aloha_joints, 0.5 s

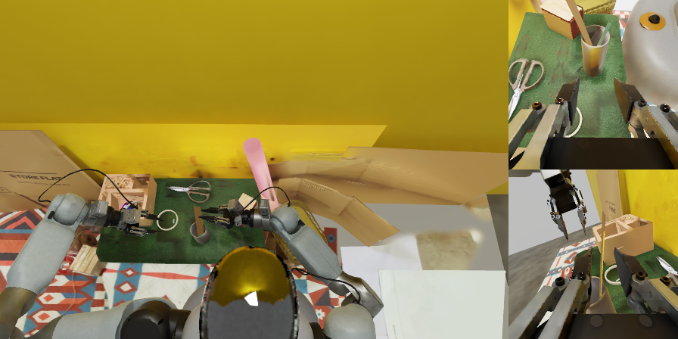R joints -42 68 -15 97 36 -17 -42, 349 202 199, 2 100 -8, 95 -4 -31, 25. L joints 129 -11 -83 -97 -42 -11 75, 295 348 188, 7 -74 -67, -100 -9 0, 40. Camera 53 3 1261, 42 2 -91, 8 -100 1
[2.249, -0.195, -1.442, -1.691, -0.724, -0.192, 1.316, 0.44, -0.730, 1.184, -0.269, 1.690, 0.634, -0.305, -0.738, 0.28]

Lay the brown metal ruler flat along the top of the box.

[2.249, -0.195, -1.442, -1.691, -0.724, -0.192, 1.316, 0.43, -0.719, 1.226, -0.289, 1.666, 0.616, -0.305, -0.719, 0.00]
